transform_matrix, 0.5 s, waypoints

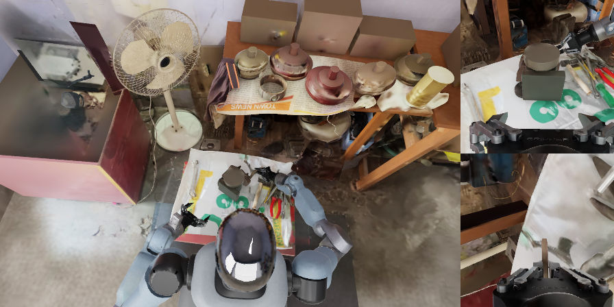R 631 -106 51, 55 61 -57, -58 -21 -78, 10. L 319 173 212, 65 -45 -61, -57 -82 0, 103. Camera -87 40 1472, 50 1 -87, 5 -100 2
right matrix: 0.594 -0.584 0.553 0.631 -0.768 -0.206 0.607 -0.106 -0.241 -0.785 -0.571 0.051; gripper: 0.010
left matrix: 0.506 -0.566 0.651 0.319 -0.348 -0.824 -0.446 0.173 0.789 -0.001 -0.614 0.212; gripper: 0.103

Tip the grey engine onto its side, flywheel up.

right matrix: 0.562 -0.602 0.568 0.637 -0.785 -0.171 0.596 -0.108 -0.262 -0.780 -0.568 0.045; gripper: 0.000
left matrix: 0.508 -0.565 0.650 0.319 -0.348 -0.825 -0.445 0.173 0.788 0.000 -0.615 0.213
